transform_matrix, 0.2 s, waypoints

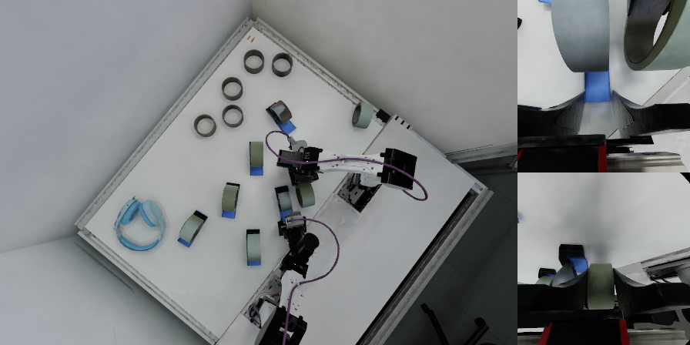R 182 -147 72, -7 11 -99, -62 -78 -4, 48. L 131 -9 25, 62 -53 -58, -65 -76 1, 54. Camera 292 -6 1184, 4 -6 -100, -78 -62 1
right matrix: 0.778 -0.624 -0.069 0.182 -0.616 -0.780 0.110 -0.147 -0.123 -0.043 -0.992 0.072; gripper: 0.048
left matrix: 0.442 -0.649 0.620 0.131 -0.368 -0.761 -0.534 -0.009 0.818 0.008 -0.575 0.025; gripper: 0.054

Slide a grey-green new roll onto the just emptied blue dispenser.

right matrix: 0.752 -0.646 -0.129 0.180 -0.638 -0.763 0.106 -0.138 -0.167 0.002 -0.986 0.066; gripper: 0.030
left matrix: 0.441 -0.649 0.620 0.131 -0.370 -0.761 -0.533 -0.009 0.818 0.006 -0.575 0.025; gripper: 0.030
